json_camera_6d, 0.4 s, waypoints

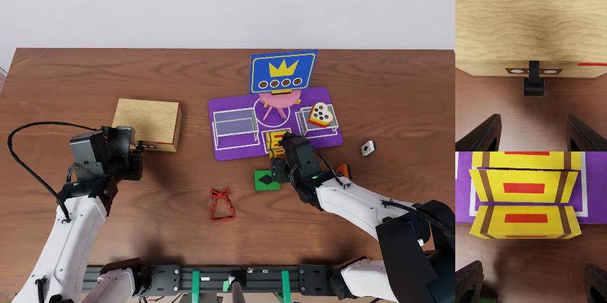R 175 33 804, -6 -20 98, 99 -12 3, 71. L -255 11 719, 4 -29 96, 100 8 -2, 45. Camera 793, 1 -35 -94
{"right": {"position": [0.175, 0.033, 0.804], "rotation": [-0.108, -0.973, -0.205, 0.993, -0.118, 0.033], "gripper": 0.071}, "left": {"position": [-0.255, 0.011, 0.719], "rotation": [0.068, -0.955, -0.290, 0.997, 0.076, -0.016], "gripper": 0.045}}

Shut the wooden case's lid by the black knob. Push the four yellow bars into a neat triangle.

{"right": {"position": [0.168, 0.025, 0.806], "rotation": [-0.104, -0.988, -0.116, 0.991, -0.113, 0.068], "gripper": 0.036}, "left": {"position": [-0.254, 0.011, 0.719], "rotation": [0.068, -0.954, -0.291, 0.997, 0.076, -0.016], "gripper": 0.046}}
